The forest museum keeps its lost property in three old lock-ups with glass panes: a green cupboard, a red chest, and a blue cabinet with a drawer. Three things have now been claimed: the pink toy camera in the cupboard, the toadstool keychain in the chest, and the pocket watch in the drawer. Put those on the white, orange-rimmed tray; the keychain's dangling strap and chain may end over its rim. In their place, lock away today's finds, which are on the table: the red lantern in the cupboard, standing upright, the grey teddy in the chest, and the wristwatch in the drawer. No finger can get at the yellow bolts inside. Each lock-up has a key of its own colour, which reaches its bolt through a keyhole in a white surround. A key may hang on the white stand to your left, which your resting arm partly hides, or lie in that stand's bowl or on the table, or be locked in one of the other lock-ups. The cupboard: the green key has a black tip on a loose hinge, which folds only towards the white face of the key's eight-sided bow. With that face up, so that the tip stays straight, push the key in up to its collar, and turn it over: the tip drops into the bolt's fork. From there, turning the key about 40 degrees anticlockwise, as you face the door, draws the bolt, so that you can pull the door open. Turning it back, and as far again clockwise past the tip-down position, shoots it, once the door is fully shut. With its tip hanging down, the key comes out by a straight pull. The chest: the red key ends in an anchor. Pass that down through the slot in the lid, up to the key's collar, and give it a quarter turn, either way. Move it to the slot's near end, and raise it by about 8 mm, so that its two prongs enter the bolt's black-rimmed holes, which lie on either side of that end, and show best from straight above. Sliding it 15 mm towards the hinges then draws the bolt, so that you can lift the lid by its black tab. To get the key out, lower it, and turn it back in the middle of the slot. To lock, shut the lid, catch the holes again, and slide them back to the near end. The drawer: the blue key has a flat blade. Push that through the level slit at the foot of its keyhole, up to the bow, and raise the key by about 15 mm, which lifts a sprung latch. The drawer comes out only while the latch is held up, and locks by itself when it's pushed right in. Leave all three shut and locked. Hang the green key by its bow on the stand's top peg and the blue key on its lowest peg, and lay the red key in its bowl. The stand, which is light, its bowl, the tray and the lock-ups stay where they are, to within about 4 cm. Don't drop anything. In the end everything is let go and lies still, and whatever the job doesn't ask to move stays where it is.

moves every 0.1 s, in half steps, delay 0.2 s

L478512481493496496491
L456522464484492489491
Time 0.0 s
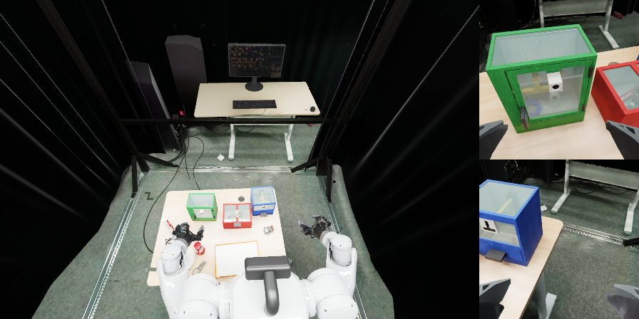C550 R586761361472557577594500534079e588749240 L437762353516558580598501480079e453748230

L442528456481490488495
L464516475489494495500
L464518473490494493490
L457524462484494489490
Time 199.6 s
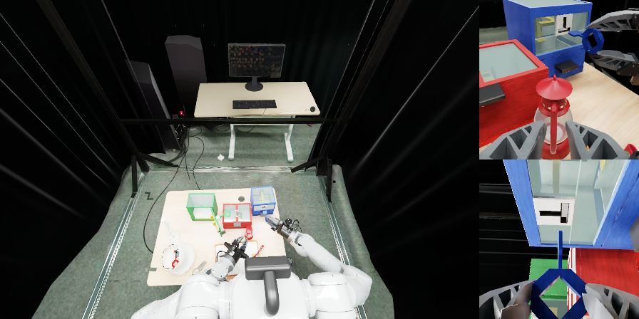C550 R535789374421500561500600500040e615738282 L504793346547539579586497450015e417734249

hold
hold
hold
hold
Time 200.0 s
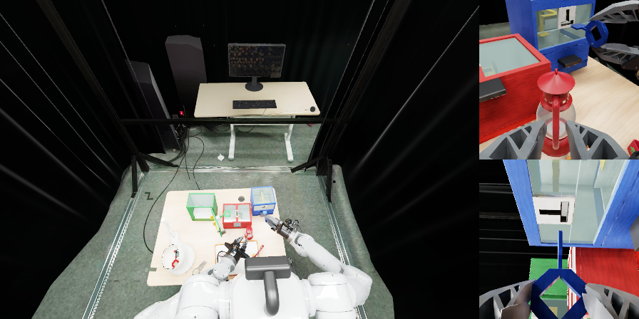C550 R534789374420500561500600500040e615738282 L504794346545542579587499451015e419736248

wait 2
L507508512
L513512520501500502500
L511508518
L510508515
L508508515
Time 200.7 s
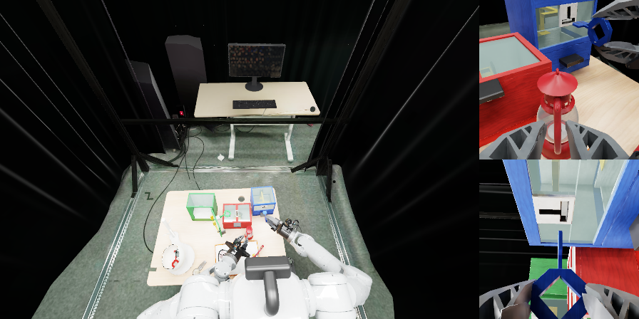C550 R534789373420500561500600500040e615738282 L506796349544542580588501452015e421738249

L509506513
L506504508
L505502506
L505504506
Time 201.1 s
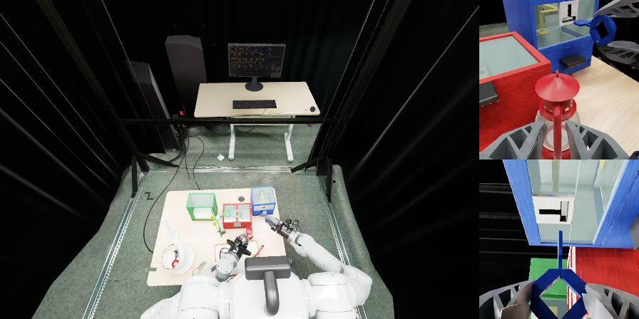C550 R534789373420500560500600500040e615738282 L507798351544542580588501452015e423740250

L506504508
L508504509
L506502508
L503502503
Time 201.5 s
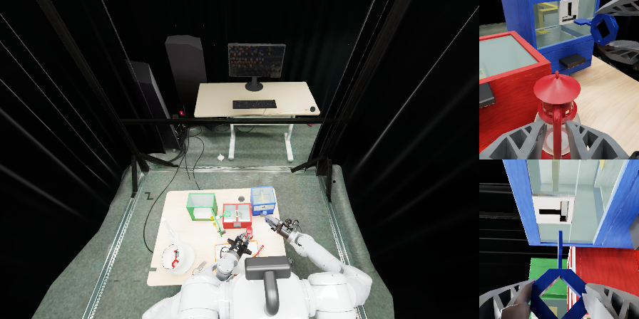C550 R534789373420500560500600500040e615738282 L508798353544542580588501452015e424741251

hold
hold
hold
hold
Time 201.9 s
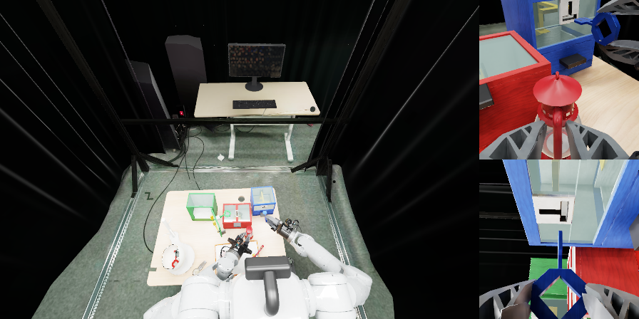C550 R534789373420500560500600500040e615738282 L508799353544542580587501452015e425742252

hold
hold
L502500501500500500485
L500500500498500499485
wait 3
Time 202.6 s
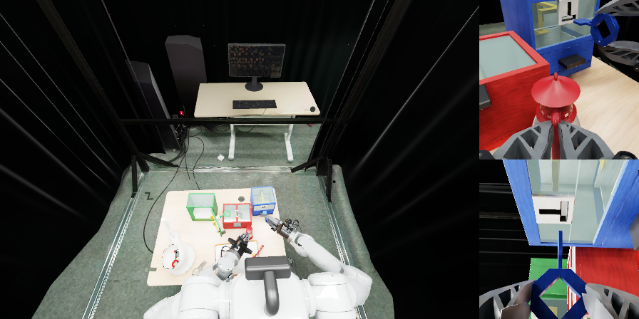C550 R534789373420500560500600500040e615738282 L508799353544542580588500452003e424742252

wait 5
L497480495
L496462491
L476444474
L455438456
L438436440
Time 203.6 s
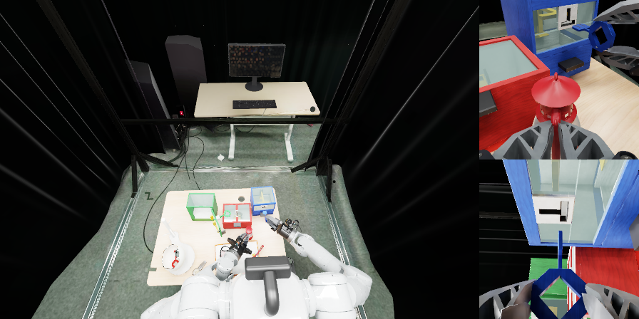C550 R534789373420500560500600500040e615738282 L507794351544543579587500451003e421738251

L432434434
L436448446e439392489
L445462459502500501498e453404505
L445468465
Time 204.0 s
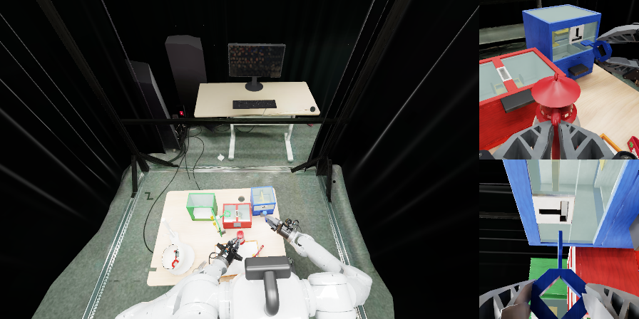C550 R534789373420500560500600500040e615738282 L494782340544542579588500452003e407720247

L469484478
L465488486500498500498
L444484486
L437484482
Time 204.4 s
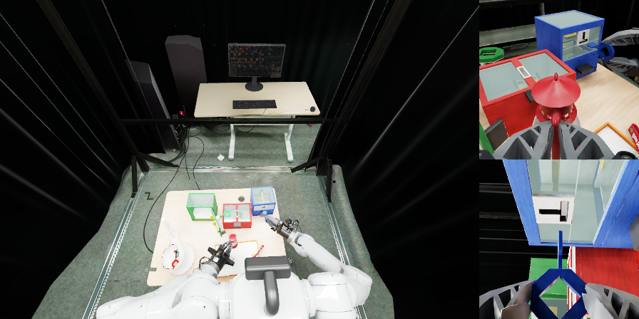C550 R534789373420500560500600500040e615738282 L484777334543542580588500453003e399702252

L435492485498498501498
L432498491
L427500493499498502498
L449502496
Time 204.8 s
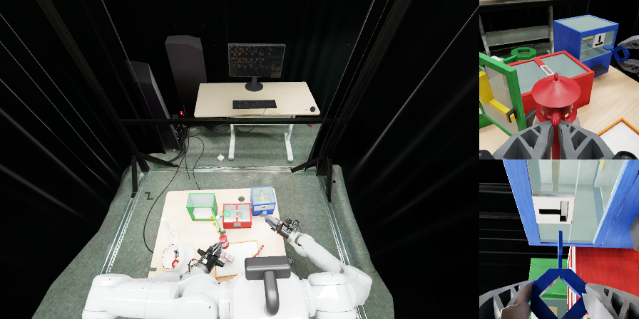C550 R534789373420500560500600500040e615738282 L469773332542542581589499455003e397683267

L451506504499496502498
L436504513
L430504513501496502498
L435508525
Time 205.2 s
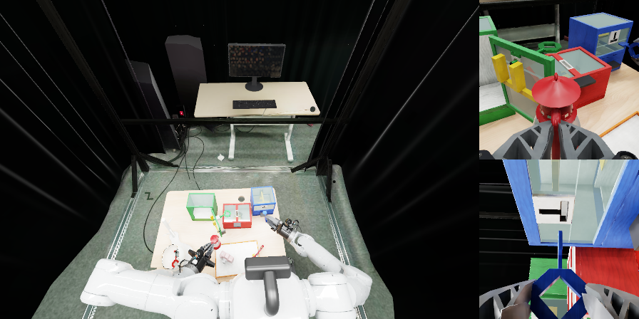C550 R534789373420500560500600500040e615738282 L457774332540542582590499457003e398675274

L439510537499496502498
L448506537e496500478
L458508544502496501498e492514464
L458512559502492501498
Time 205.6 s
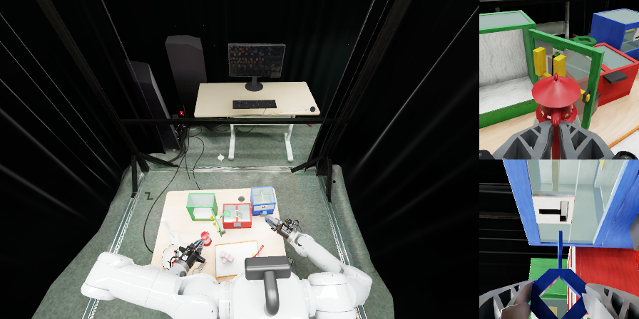C550 R534789373420500560500600500040e615738282 L447776337537543582591500459003e399672276

L463510562504496501498
L469510564504496499498
L472514569
L476512570504496501498
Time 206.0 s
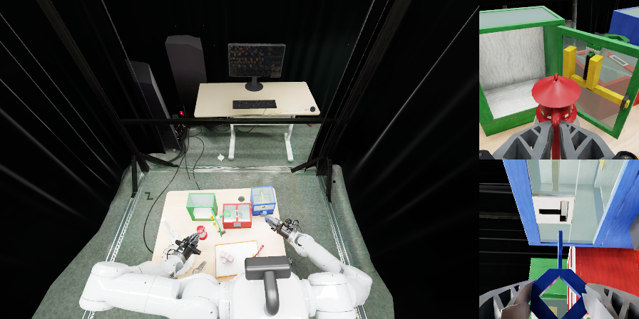C550 R534789373420500560500600500040e615738282 L439779347535543583592500461003e398677270

L478504554504496501498
L483502545504496499498
L486504542
L484502539
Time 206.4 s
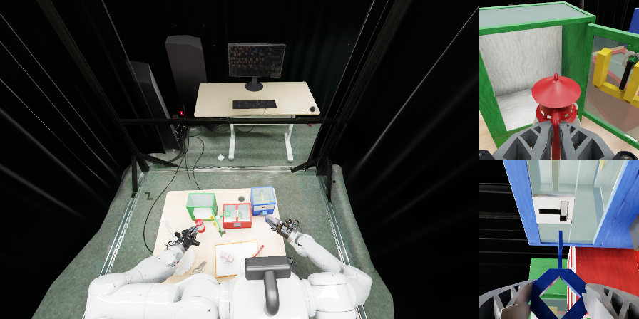C550 R534789373420500560500600500040e615738282 L435782358533543584593500463003e397687263

L486498535502496499498
L488500528
L491498522
L493500519
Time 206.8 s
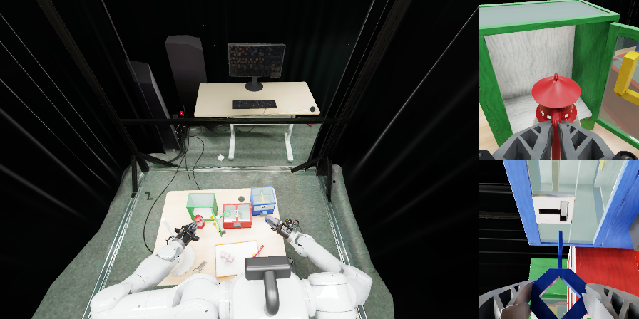C550 R534789373420500560500600500040e615738282 L433784365532543584593500464003e398697257

L494498515
L494500513
L495502511502498501498
L497502512
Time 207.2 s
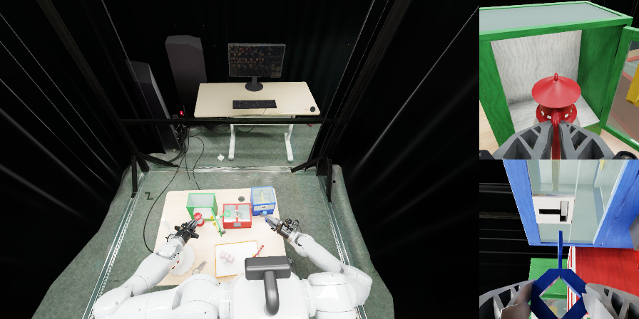C550 R534789373420500560500600500040e615738282 L432784368532543585594500465003e399702255

L497502510
L496500507
hold
hold
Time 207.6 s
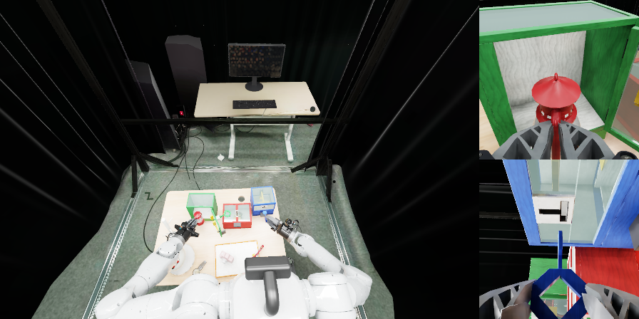C550 R534789373420500560500600500040e615738282 L431785370531542585594500465003e399705255

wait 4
L510502524
L518506545
L521500558
L519500557
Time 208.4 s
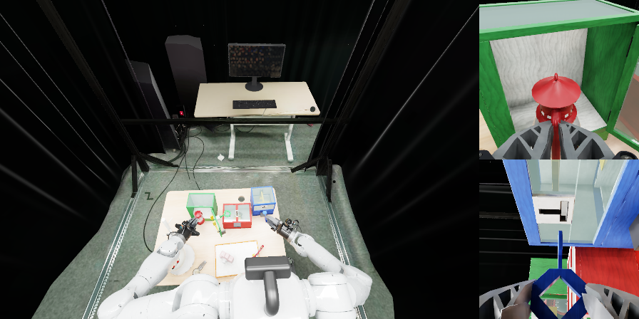C550 R534789373420500560500600500040e615738282 L433786373531543585594500465003e401708255

L510498536
L508498529
L510504532
L511502528
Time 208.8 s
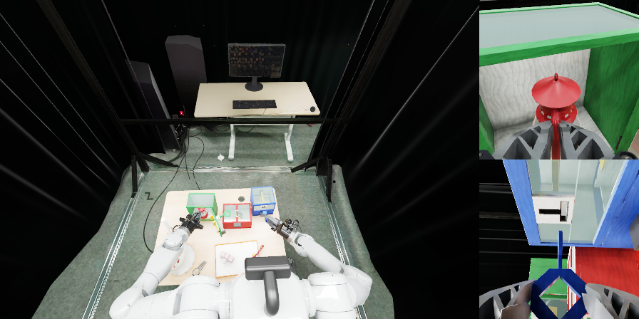C550 R534789373420500560500600500040e615738282 L436786382531542585594500465003e404718258

L508500523
L507502521
L505502518
L502502513
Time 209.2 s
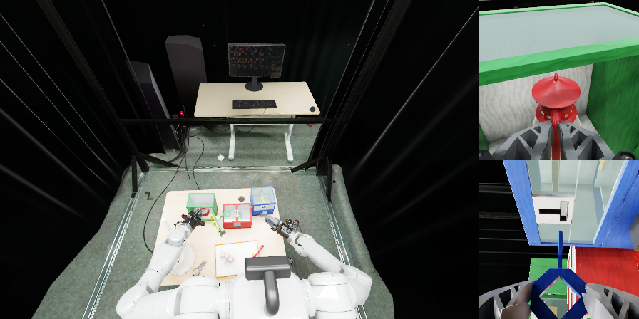C550 R534789373420500560500600500040e615738282 L438787387531542585594500465003e407723261

L503502511
L504502509
L503504505
L501508502
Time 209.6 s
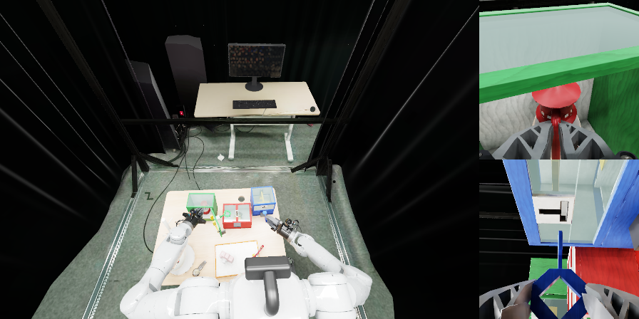C550 R534789373420500560500600500040e615738282 L439787390531542585594500466003e408725262

L500510500e509514498
L500504500500498500516e507510496
L498502501500498500516
L500500500500500500512
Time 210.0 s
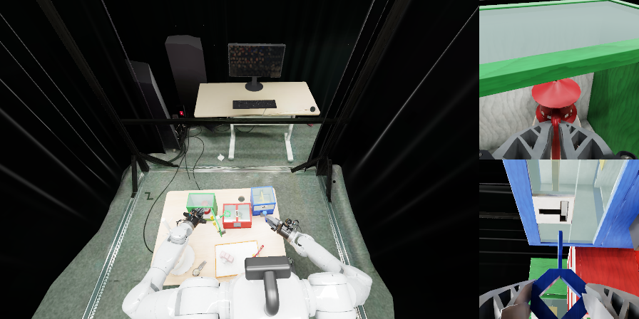C550 R534789373420500560500600500040e615738282 L439789390531542585594500465004e409727263

hold
hold
hold
hold
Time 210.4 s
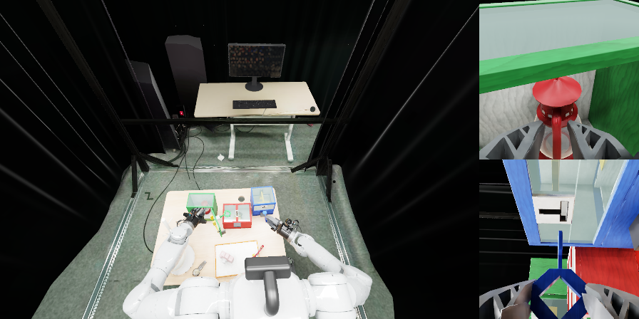C550 R534789373420500560500600500040e615738282 L439789390531542585594500466018e409727262

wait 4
L493498481
L486496463
L480488446
L480476440
L485476446
L507458448494490500500
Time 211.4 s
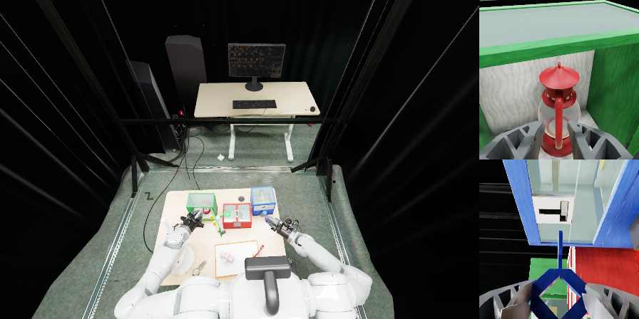C550 R534789373420500560500600500040e615738282 L435786382531541586594500466018e405719258

L526436447492480500500
L561418455489476501493e469374527
L578422460485472500493e486426519
L600432464486472498494e497446555
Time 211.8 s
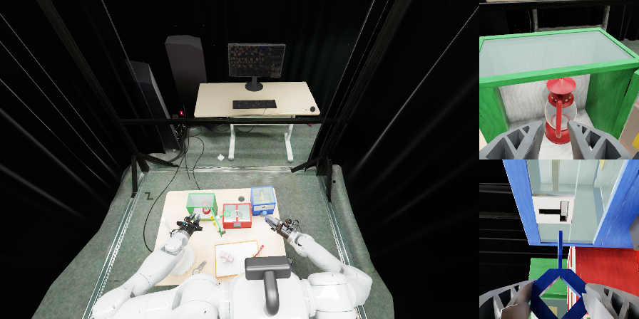C550 R534789373420500560500600500040e615738282 L435775373519544588598499479017e398700256

L590444468488468499500e512444603
L598456478490468497500e533422682
L611464482490470499500e558390754
L618472480489472501500e582362799
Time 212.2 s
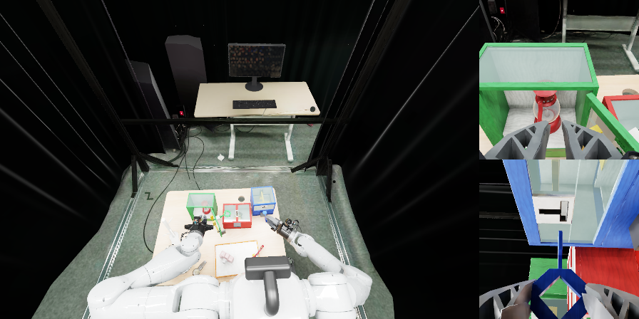C550 R534789373420500560500600500040e615738282 L447765366498553585600498503009e397694264

L628482481489474503500e619334843
L627490478488474507500e657310862
L619498476487474511500e694294858
L575496480489482518500e687274798
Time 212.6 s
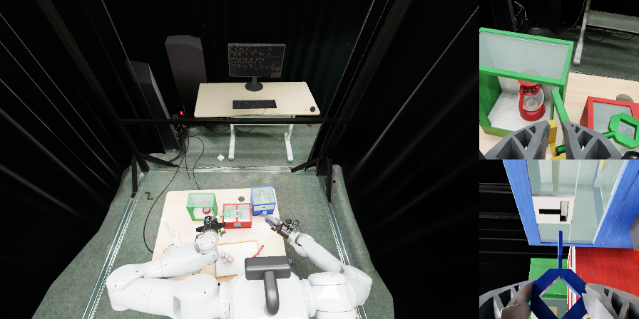C550 R534789373420500560500600500040e615738282 L464764364488558580597491521009e405700284

L514510487493482531491e687292733
L465522500499478539491e683330665
L454528516506488529500e626414582
L478542512505500512500
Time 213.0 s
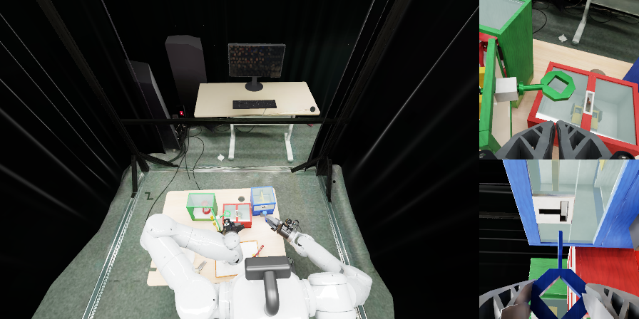C550 R534789373420500560500600500040e615738282 L480768359482565574595492530000e422688317

L460532486503502505500
L442512471503504503500
L455504475
L454502478503504503500
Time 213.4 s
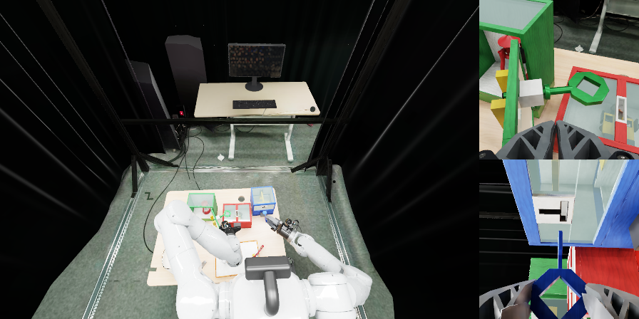C550 R534789373420500560500600500040e615738282 L472774359476560576595499531000e434679325

L441500481506508502500
L447504481501504504500
L447500489503504505500e435506450
L437498494506508502500e412508424
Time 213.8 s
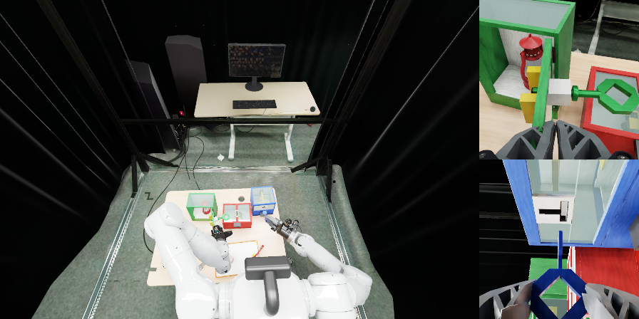C550 R534789373420500560500600500040e615738282 L463774355478558579596499527000e427677321

L443506488
L448502500503504503500
L440498512507512504500e432500412
L443502509505504506500e436512413
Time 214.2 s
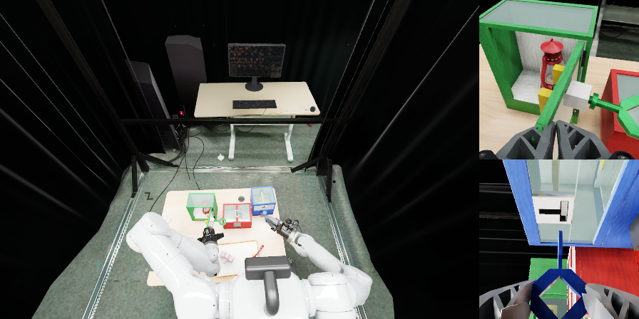C550 R534789373420500560500600500040e615738282 L453774354482555581597499522000e415677310

L442502514506500502500
L444498529508510500500
L448498522505504504500e470500437
L450498527505504504500e474510440
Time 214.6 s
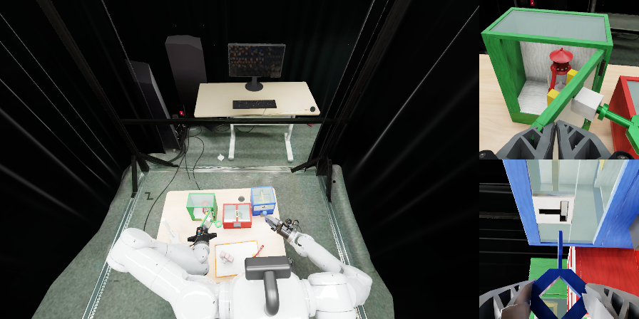C550 R534789373420500560500600500040e615738282 L444774357488552585599499515000e405677296

L450496544508508500500
L455496535507504504500
L464498538507504504500
L464500552508510502500e492512483
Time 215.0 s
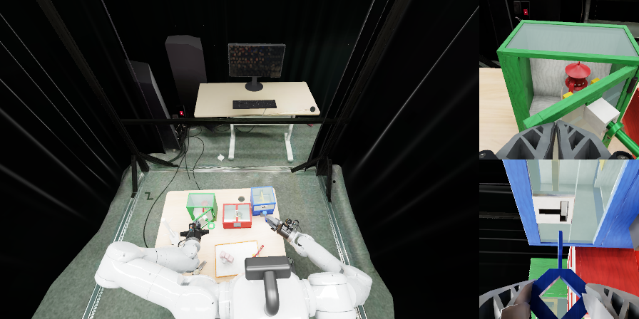C550 R534789373420500560500600500040e615738282 L435774364492548587600499510000e401677285

L467498541506506502500e493512481
L474496534506502502500
L484498541506506502500
L484498539506506502500
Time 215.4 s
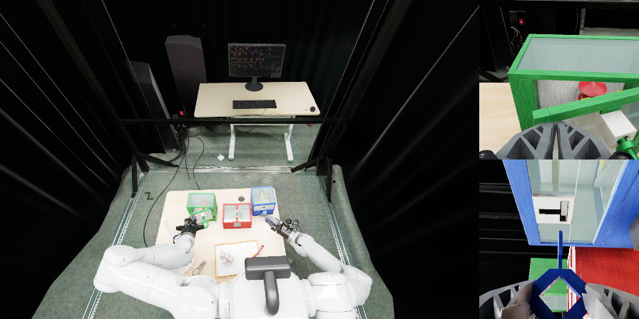C550 R534789373420500560500600500040e615738282 L429774372496544590600500505000e400678284

L489498530
L493500525502502501500
L493500523503502503500
L494500513
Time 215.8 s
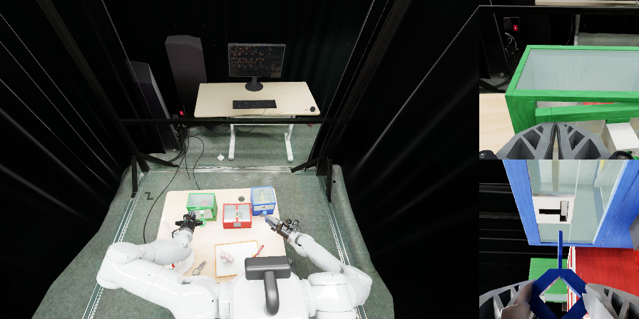C550 R534789373420500560500600500040e615738282 L428774379500541591600499501000e401679286

L494500505e498504493
L496494472502500501514e486506461
L498488443504500499506
L500492429
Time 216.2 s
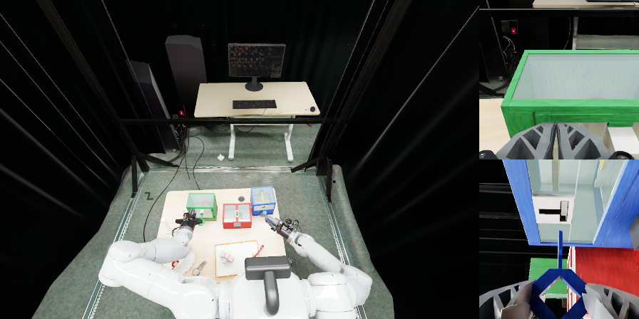C550 R534789373420500560500600500040e615738282 L427773380500540592600500500002e401680286

L510494430512498495506
L518494432525496493510e490548441
L515508442517496492506e495544461
L516516451517496492518
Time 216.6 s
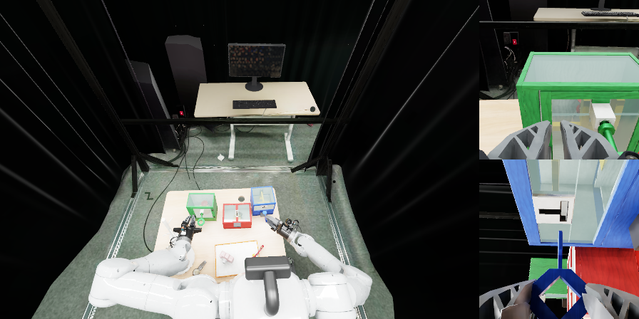C550 R534789373420500560500600500040e615738282 L429770367501531595600499500009e398683275

L527510458524500495517
L529522456507504496509
L514518475e504504516
L504500493e504496516
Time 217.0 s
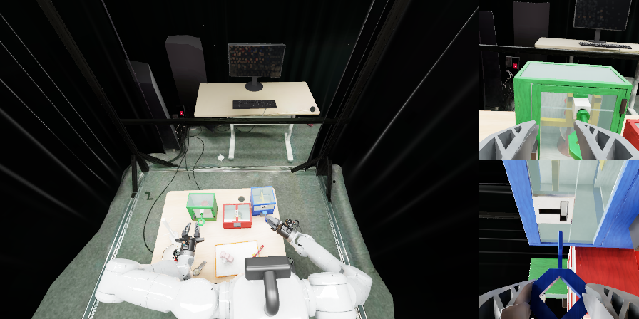C550 R534789373420500560500600500040e615738282 L433771357501516599600494500029e398690277

hold
hold
hold
hold
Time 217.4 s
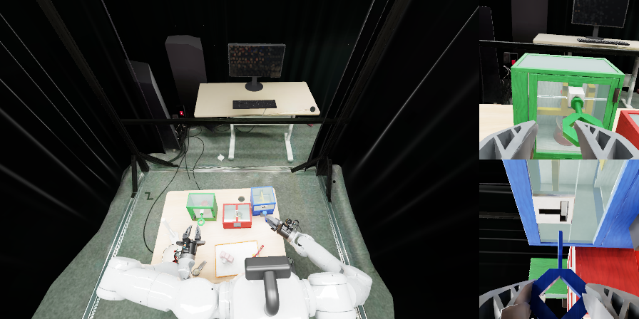C550 R534789373420500560500600500040e615738282 L434772355501517599600494500029e398691278

L511508499509498498514
L519516499515498498514
L512524495513496498507
L504518495505496497500
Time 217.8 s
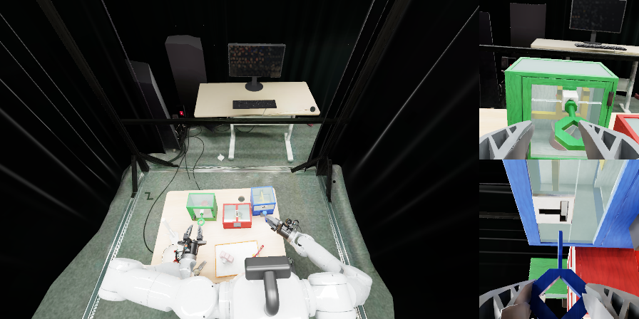C550 R534789373420500560500600500040e615738282 L437772356502511599600493499042e399695277

L504514495505498497514
L507508498509500498514
L503512497506498500508
L504510499504498499500
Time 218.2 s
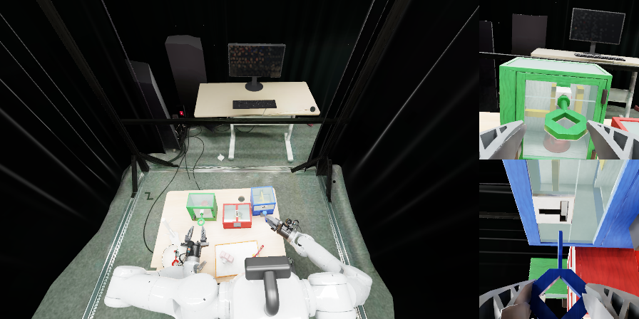C550 R534789373420500560500600500040e615738282 L439775355501505600600491500055e400704274

L506510500504498499500
L505510497506498500500
L505510497507500498500e507528475
L499508498
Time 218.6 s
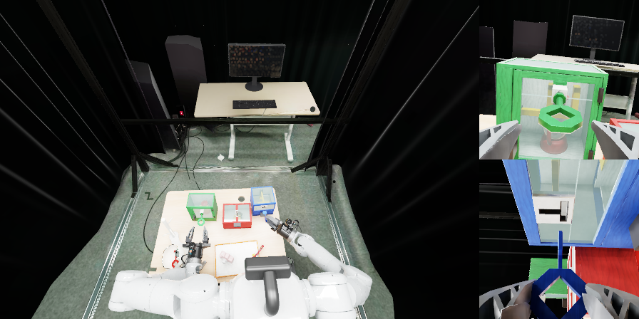C550 R534789373420500560500600500040e615738282 L440776355500502600600490500056e401708271

L494504498
hold
hold
hold
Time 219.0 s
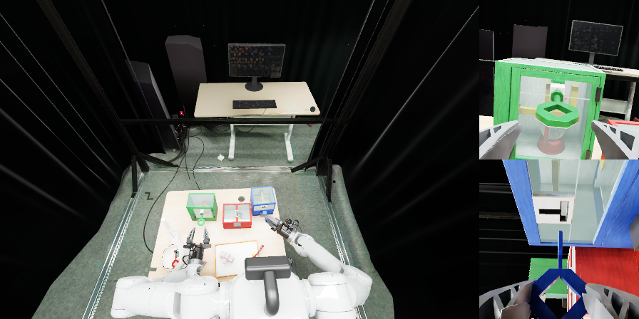C550 R534789373420500560500600500040e615738282 L441777354500499600599489500056e402712268

L499504518503498511500
L501506532505496518500
L501504532506496516500
L499502527504498509500
L498500522
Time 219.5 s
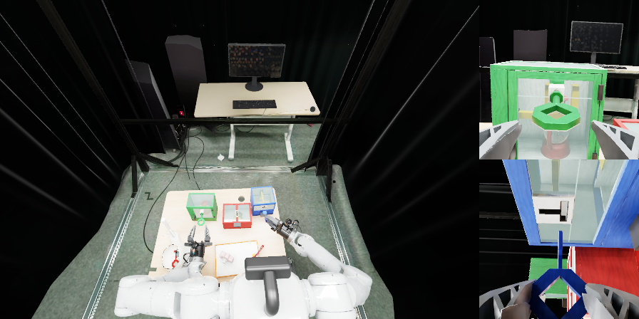C550 R534789373420500560500600500040e615738282 L441778358499497600600497501056e403715269

L498496520
L499496512e503508490
L499498510e503510488
L495502509
